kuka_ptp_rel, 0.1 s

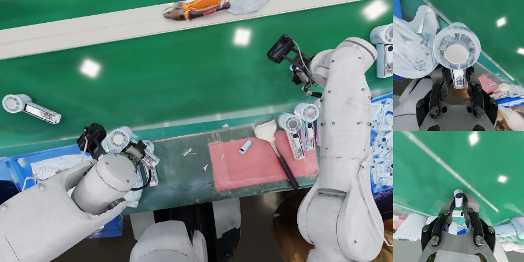R joints -22 -59 32 -20 -56 -51 54, 506 -461 8, 3 -1 -100, 71 -71 3, 16. L joints -26 -85 46 -97 -143 38 23, 341 44 118, 0 1 -100, 65 -76 -1, 31. Camera 506 -143 759, -20 2 -98, -12 -99 0

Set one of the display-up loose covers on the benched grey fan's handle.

R: GRIP(8.9)
L: PTP_REL {A1 0.12, A2 -2.81, A3 -1.53, A4 -1.27, A5 -2.60, A6 -1.79, A7 2.34}
L: GRIP(18.8)
